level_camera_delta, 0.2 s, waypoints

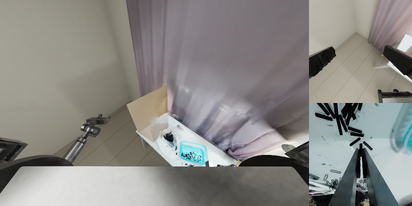R 496 1210 125, 0 100 0, 21 0 98, 4. L -528 874 574, 0 67 74, 100 0 -1, 96. Base. Camera 1237, -1 75 66, 100 1 0

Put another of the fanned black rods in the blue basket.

R500472515500506500496 L500500500500500500499 B500500500
